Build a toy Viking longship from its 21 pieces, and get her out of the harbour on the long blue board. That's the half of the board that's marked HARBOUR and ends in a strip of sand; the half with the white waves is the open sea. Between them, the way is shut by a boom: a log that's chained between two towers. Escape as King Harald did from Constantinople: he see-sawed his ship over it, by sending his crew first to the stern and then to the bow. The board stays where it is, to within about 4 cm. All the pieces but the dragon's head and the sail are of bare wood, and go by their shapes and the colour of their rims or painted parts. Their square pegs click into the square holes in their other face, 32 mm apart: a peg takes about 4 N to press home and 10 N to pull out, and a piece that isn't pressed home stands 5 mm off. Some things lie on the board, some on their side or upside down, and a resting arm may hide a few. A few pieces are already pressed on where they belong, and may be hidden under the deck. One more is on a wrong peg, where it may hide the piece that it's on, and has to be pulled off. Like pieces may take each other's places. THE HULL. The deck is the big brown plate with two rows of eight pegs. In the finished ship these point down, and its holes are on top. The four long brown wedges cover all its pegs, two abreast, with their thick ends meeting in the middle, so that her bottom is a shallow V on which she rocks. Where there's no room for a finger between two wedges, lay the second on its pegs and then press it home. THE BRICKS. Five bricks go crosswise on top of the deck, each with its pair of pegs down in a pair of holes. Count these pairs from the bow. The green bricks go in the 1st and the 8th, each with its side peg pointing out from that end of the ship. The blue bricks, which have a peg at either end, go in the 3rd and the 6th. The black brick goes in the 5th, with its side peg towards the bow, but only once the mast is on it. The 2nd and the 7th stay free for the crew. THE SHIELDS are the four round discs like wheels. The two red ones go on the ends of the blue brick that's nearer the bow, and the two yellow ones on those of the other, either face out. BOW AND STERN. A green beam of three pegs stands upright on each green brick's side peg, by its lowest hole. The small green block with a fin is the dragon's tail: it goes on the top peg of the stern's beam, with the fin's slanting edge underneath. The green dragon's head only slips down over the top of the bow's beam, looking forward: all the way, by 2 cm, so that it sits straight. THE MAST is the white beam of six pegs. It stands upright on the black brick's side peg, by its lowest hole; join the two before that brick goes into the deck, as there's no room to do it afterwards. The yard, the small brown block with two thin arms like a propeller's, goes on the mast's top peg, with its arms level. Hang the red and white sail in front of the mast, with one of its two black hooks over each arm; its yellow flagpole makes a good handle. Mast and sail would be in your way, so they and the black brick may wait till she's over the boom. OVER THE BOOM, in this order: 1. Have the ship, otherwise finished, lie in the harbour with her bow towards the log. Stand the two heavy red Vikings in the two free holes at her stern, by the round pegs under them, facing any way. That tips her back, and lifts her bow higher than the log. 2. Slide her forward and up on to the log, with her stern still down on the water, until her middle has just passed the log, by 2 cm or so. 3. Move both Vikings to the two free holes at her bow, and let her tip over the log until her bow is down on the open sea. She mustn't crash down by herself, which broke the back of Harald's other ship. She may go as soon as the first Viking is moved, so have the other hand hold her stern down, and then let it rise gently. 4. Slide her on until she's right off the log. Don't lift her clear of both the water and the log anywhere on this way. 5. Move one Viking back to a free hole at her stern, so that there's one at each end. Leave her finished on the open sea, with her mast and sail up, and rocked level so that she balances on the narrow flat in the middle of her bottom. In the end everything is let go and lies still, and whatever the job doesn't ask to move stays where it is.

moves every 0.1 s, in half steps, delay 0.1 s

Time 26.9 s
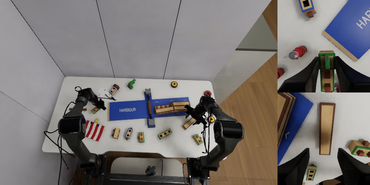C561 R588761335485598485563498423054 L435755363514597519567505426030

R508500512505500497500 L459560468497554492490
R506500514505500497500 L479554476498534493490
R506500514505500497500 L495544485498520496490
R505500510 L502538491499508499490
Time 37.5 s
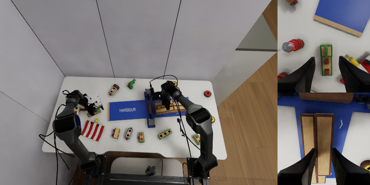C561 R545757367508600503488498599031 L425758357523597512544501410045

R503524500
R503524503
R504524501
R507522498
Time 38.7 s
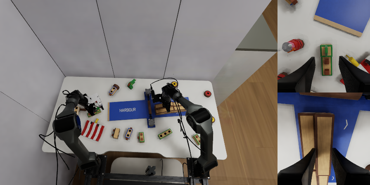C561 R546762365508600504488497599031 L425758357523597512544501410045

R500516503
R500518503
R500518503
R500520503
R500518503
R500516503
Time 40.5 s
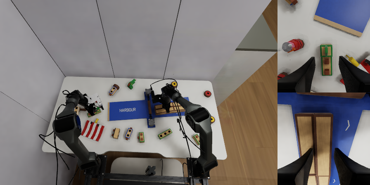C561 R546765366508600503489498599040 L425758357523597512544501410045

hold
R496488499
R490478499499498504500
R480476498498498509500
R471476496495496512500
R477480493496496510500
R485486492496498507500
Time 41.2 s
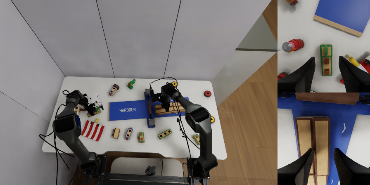C561 R544763366505600503489498599040 L425758357523597512544501410045

R493490493
R494490495
R496490496
R496490496
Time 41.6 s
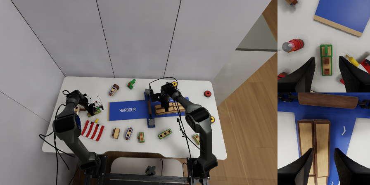C561 R543762366503600502488499599040 L425758357523597512544501410045

R497492497
R499494499
R497494500
R499494501
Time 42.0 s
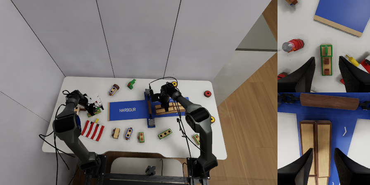C561 R542762365502600501488500599040 L425758357523597512544501410045

R500496500
hold
hold
hold
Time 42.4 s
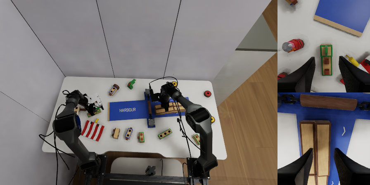C561 R542761366502600501488499599040 L425758357523597512544501410045

hold
R500502500500500500468
R500500500500500500468
R500502500500500500482
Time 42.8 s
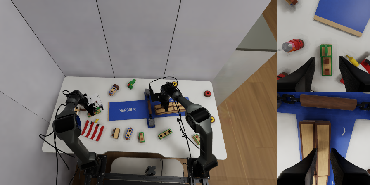C561 R542761366502600501488499599018 L425758357523597512544501410045

hold
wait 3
R500508497
R501514496
R502516494
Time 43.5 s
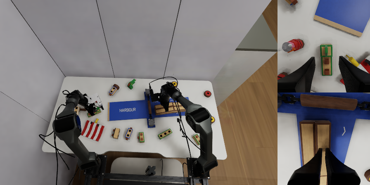C561 R542762365502600501488499599006 L425758357523597512544501410045

R500516497
R502528491494500498500
R506540484491500495500
R510554477487500494500
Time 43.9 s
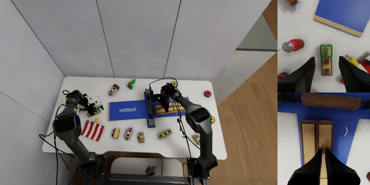C561 R543763364503600500488500599006 L425758357523597512544501410045

R512564468484500494500
R516574461480500490500
R521588452475500489500
R522592448474500487500
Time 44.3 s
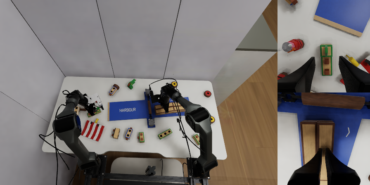C561 R543764364503600500488501599006 L425758357523597512544501410045

R522596445474500487500
R522592448474500487500
R522590448474500487500
R515564465483500493500
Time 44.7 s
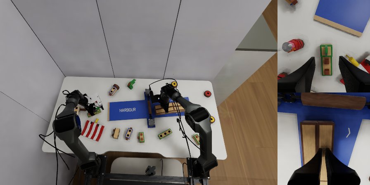C561 R542765364503600500488501599006 L425758357523597512544501410045

R507538483491500495500
R504520493497500497500
R500504503501500499500
R500500503501500499500
R500494503503500500500
R500482503
R500472503
R500476503
R500484503
R499492501
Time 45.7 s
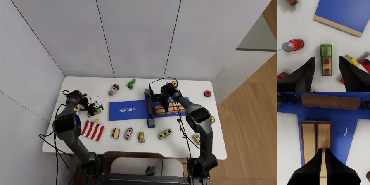C561 R542762365502600501488499599006 L425758357523597512544501410045

R499494501
R499494501
R499494501
R499496501
hold
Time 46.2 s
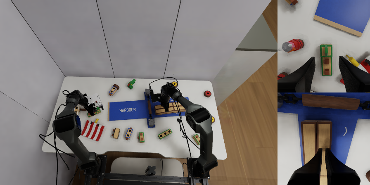C561 R542762365502600501488499599006 L425758357523597512544501410045

hold
hold
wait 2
R523496504
R543492506
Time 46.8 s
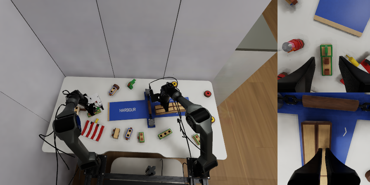C561 R542761365502600501488499599006 L425758357523597512544501410045

R556494507
R563500505
R544512502
R525518499
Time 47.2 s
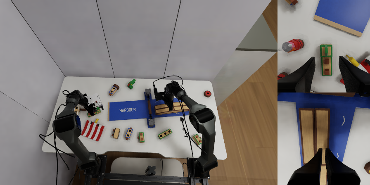C561 R549759367502600502489498599006 L425758357523597512544501410045

R510522495
R504522496
R506534490496498499500
R509546484490500496500
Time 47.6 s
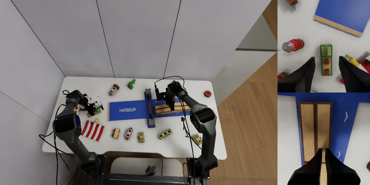C561 R551760366502600501488499599006 L425758357523597512544501410045

R511558475486500495500
R514566469484500494500
R515566465484500494500
R516578458480500493500
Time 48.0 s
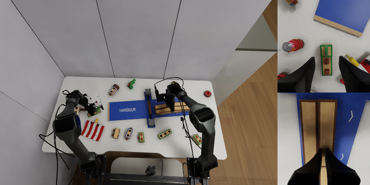C561 R552763365503600499488501599006 L425758357523597512544501410045

R517582454477500493500
R518584452475500492500
R517582454477500493500
R517580454477500493500
R512558471486500495500
R508536485493500499500
R504518496497500500500
R500506503501500501500
R502500504503500500500
R500492506504500501500
R500482506
R500474506
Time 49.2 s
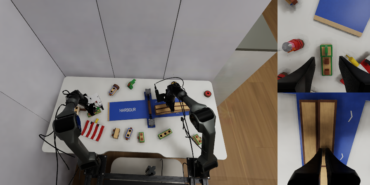C561 R552762365503600500488501599006 L425758357523597512544501410045

R502480504
R501490501
hold
hold
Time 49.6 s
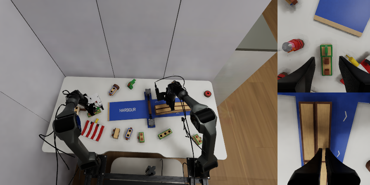C561 R551759366502600502488498599006 L425758357523597512544501410045

hold
R489506498500500492500
R474512496500500482500
R463516494501500474500
R461524492501500472500
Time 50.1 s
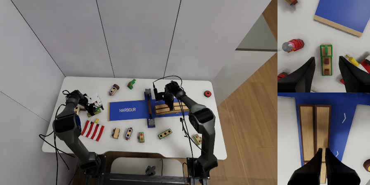C561 R549759366507600503487498599006 L425758357523597512544501410045

R477526493500502479500
R493526496499502489500
R501524499
R506522500
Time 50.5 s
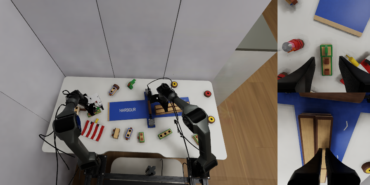C561 R544761365517598504486498599006 L425758357523597512544501410045

R505538491494502498500
R509556481490502496500
R512572471484502494500
R515578465483502493500
